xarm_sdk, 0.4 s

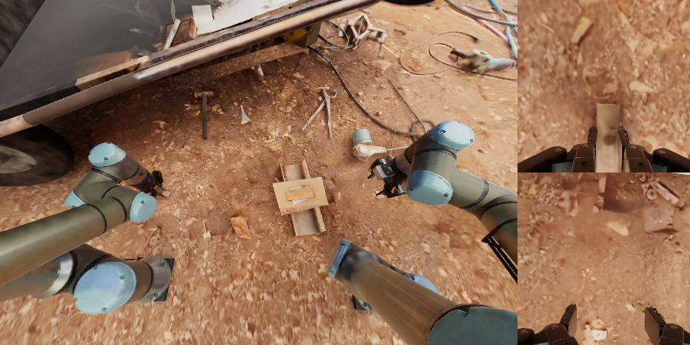R 349 -445 112, 0 0 -100, 97 26 0, 66. L 329 446 27, -1 1 -100, 99 -17 -1, 21. Camera 89 -14 759, 43 3 -90, 3 -100 -2
right.set_servo_cartesian([349.0, -444.6, 112.2, -179.8, 0.0, 104.9])
right.set_gripper_position(639)
left.set_servo_cartesian([329.1, 445.9, 26.8, -179.3, -0.2, 80.2])
left.set_gripper_position(205)

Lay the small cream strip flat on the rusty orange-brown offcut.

right.set_servo_cartesian([349.0, -444.6, 112.1, -179.8, 0.1, 104.9])
right.set_gripper_position(635)
left.set_servo_cartesian([330.5, 445.0, 43.9, -179.7, -0.1, 80.2])
left.set_gripper_position(0)
